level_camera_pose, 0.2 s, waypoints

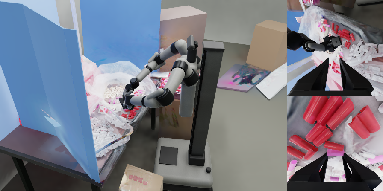R -140 1232 1622, -4 100 8, -89 0 -46, 40. L -105 1068 1463, -10 66 75, -9 74 -66, 30. Camera 1246, 0 56 83, 100 0 0
R465808655496600508411500454040 L474767616490566575491574434030

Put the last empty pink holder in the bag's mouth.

R464808655496600507411500454000 L474767616490566575491574433030
